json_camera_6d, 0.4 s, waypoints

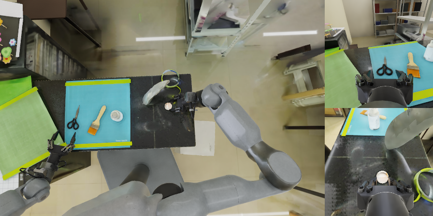R 40 -10 1085, -55 15 82, -8 -99 12, 37. L -477 120 1038, 16 -81 56, 98 17 -2, 83. Camera 1088, 0 -13 -99
{"right": {"position": [0.040, -0.010, 1.085], "rotation": [-0.830, -0.003, -0.558, -0.078, -0.989, 0.122], "gripper": 0.037}, "left": {"position": [-0.477, 0.120, 1.038], "rotation": [0.079, -0.558, -0.826, 0.984, 0.175, -0.024], "gripper": 0.083}}

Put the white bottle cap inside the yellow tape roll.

{"right": {"position": [0.041, -0.010, 1.076], "rotation": [-0.830, -0.002, -0.558, -0.080, -0.989, 0.123], "gripper": 0.020}, "left": {"position": [-0.500, 0.132, 0.999], "rotation": [0.073, -0.552, -0.831, 0.985, 0.173, -0.028], "gripper": 0.083}}
